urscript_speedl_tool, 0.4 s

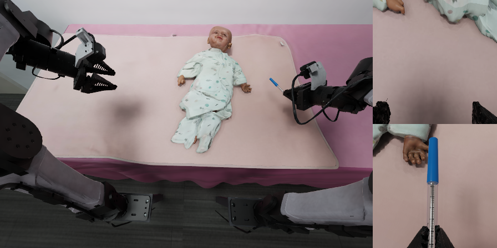R 356 443 317, -34 71 62, 90 5 44, 7. L -236 358 313, 67 72 18, 28 -1 -96, 59. Camera 561, -1 91 41, 100 1 0

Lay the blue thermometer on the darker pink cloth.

speedl(in_tool([-0.129, 0.248, -0.065, -0.57, 0.01, 0.57]), a=5) # right
rq_move(253) # right
speedl(in_tool([0.000, 0.000, 0.000, 0.00, 0.00, 0.00]), a=5) # left
rq_move(93) # left
